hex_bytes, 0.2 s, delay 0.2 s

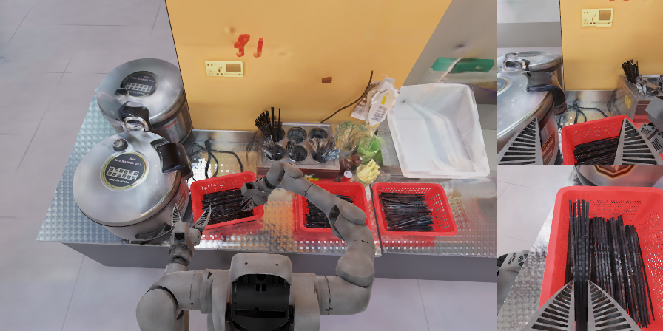R -36 1353 559, -48 87 -11, -23 0 97, 15. L -225 1099 451, 4 36 93, 100 2 -5, 119. Camera 1478, -1 86 50, 100 1 0

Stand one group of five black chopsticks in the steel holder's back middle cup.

7FD8037FF800800800F09800800800800800800021
